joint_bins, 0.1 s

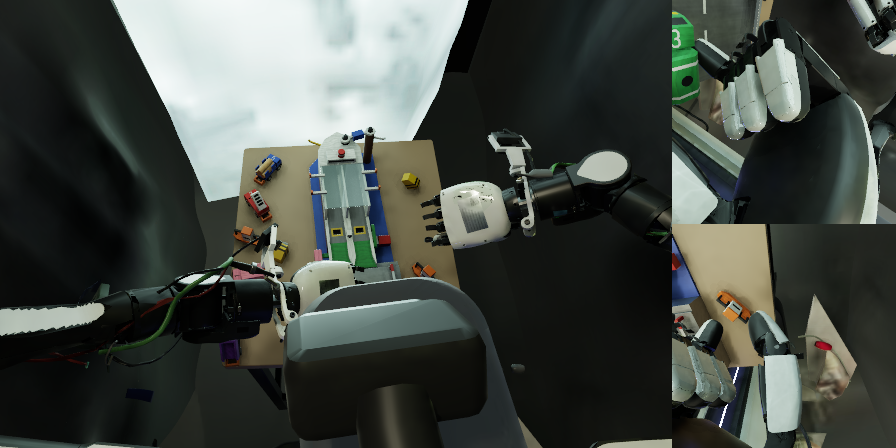R joints -16 -40 60 -106 62 -8, 367 -182 125, -25 0 -97, 5 -100 -1, 26, tips 43 99 66, 46 47 71, 22 75 5, 35 74 -9, 46 75 -28. L joints 35 -44 27 59 -19 51, 266 47 88, -21 -9 -97, 8 -99 7, 26, tips 39 -99 72, 39 -47 74, 22 -73 14, 35 -74 -2, 50 -73 -16. Camera 22 43 765, 51 -3 -86, -4 -100 1

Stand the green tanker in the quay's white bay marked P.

128 128 128 128 128 128 85 128 128 128 128 128 128 128 128 128 128 128 128 128 128 128 132 128 128 120 126 138 0 128 128 128 128 128 128 128 128 128 128 128 128 128 128 128
